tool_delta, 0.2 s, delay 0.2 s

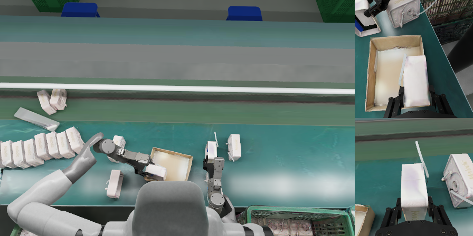R 193 1151 335, 6 44 89, 100 0 -6, 42. L -105 1096 268, 67 72 -18, -26 1 -96, 43. Camera 1258, 2 90 44, 100 -2 0

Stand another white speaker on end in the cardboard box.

R500500500500500500458 L476505518499500499457
